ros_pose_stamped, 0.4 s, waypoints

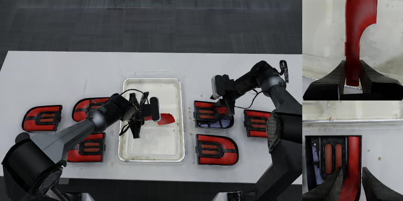R 363 -239 89, 0 47 -89, 100 -2 -1, 31. L 293 52 96, 22 -17 -96, -97 -9 -21, 21. Camera 1 -2 856, 43 1 -90, 0 -100 -2
right_pose: {position: {x: 0.3627, y: -0.2391, z: 0.0887}, orientation: {x: -0.694, y: -0.679, z: -0.167, w: 0.172}}
right_gripper: {position: 0.0310}
left_pose: {position: {x: 0.2934, y: 0.0516, z: 0.0963}, orientation: {x: -0.726, y: 0.673, z: -0.141, w: 0.013}}
left_gripper: {position: 0.0207}

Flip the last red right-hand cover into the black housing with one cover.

right_pose: {position: {x: 0.3627, y: -0.2390, z: 0.0887}, orientation: {x: -0.694, y: -0.679, z: -0.167, w: 0.172}}
right_gripper: {position: 0.0315}
left_pose: {position: {x: 0.2936, y: 0.0514, z: 0.0996}, orientation: {x: -0.728, y: 0.670, z: -0.146, w: 0.013}}
left_gripper: {position: 0.0000}
